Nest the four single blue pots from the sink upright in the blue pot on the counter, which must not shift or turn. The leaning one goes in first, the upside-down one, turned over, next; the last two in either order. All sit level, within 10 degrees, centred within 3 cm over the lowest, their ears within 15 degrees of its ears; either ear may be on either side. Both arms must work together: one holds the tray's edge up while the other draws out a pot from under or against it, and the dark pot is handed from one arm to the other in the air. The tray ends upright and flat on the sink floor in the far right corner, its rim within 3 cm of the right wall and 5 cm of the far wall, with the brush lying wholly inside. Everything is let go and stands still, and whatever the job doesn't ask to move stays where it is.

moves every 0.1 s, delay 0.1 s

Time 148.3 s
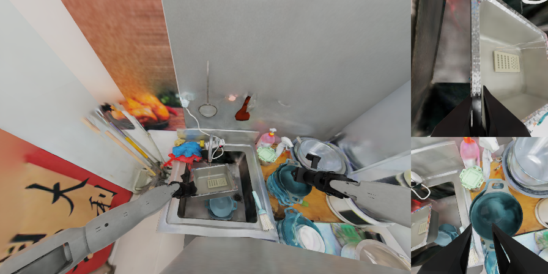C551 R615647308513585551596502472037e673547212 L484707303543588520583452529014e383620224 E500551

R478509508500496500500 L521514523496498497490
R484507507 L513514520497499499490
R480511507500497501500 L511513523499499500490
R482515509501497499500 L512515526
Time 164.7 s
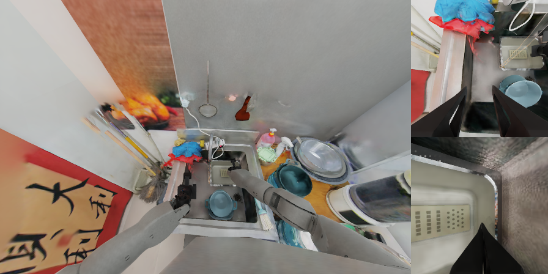C551 R571753355540583539590457500000e588639259 L474688303501583556600500499048e392629202 E500551

R490477490501500502500
R491473484501500504514
R494470480501500505506
R499467473501499508507e540502463
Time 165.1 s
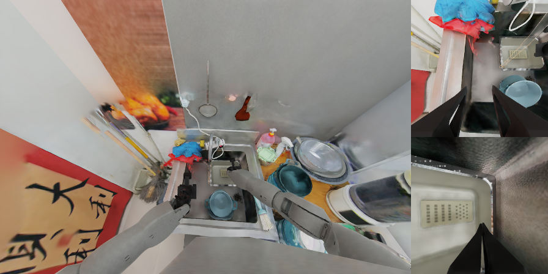C551 R566743350537584540592460499004e598639253 L474688303501583556600500499048e392629202 E500551

R502465469501499509500e543500458
R503462460501499512509
R504462455501499513507
R506461456501499513510
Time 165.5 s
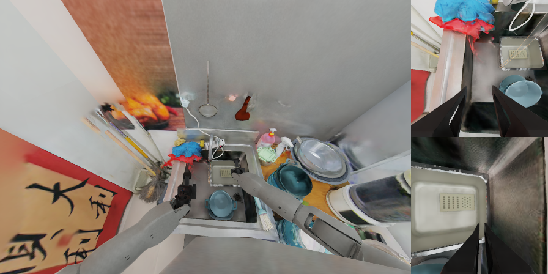C551 R565727339525587542596473498011e614637239 L474688303501583556600500499048e392629202 E500551

R507458459502499513507e545483454
R508460459502499512510e541481455
R508463454501498511507e541477457
R505474451500497509510
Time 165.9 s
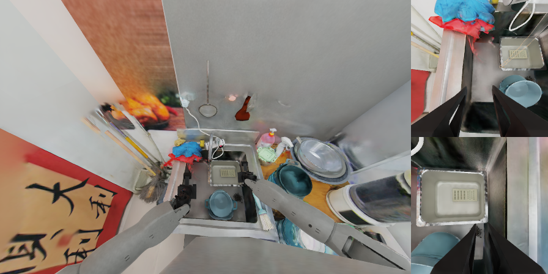C551 R568711326509589545600490498023e631630224 L474688303501583556600500499048e392629202 E500551

R512484455499497504506
R512487465499497503500
R513487469499497502506
R513487468499497501506
